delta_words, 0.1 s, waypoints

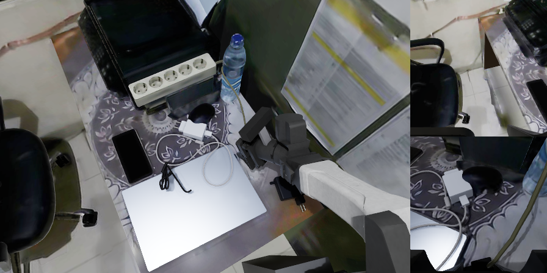R 112 681 269, -59 63 51, 66 1 75, 40. L -423 459 105, -19 63 76, 97 1 23, 74. Camera 699, 0 91 42, 100 0 0

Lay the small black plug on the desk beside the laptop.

R left 1 up 1 tipaway 0 open 11 L right 0 tipaway 0
